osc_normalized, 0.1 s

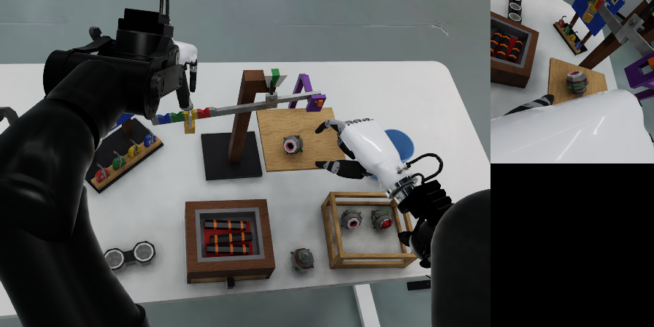R 463 -61 145, 28 82 -50, 86 1 50, 51, tips -45 115 187, -44 183 202, -49 123 148, -68 130 137, -88 137 128. L 507 175 229, -19 -44 -88, 98 -11 -16, 37, tips 36 109 189, 39 181 200, 43 125 148, 65 130 140, 85 134 133. Camera 21 201 850, 50 -15 -86, -7 -99 13

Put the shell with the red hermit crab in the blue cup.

[-0.002, -0.007, 0.001, 0.000, 0.000, 0.000, -0.20, 0.000, 0.000, 0.000, 0.000, 0.000, 0.000, 0.000, 0.000, 0.000, 0.000, 0.000, 0.000, 0.000, 0.000, 0.000, 0.000, 0.000, 0.000, 0.000, 0.000, 0.000, 0.12, 0.000, 0.000, 0.000, 0.000, 0.000, 0.000, 0.000, 0.000, 0.000, 0.000, 0.000, 0.000, 0.000, 0.000, 0.000]
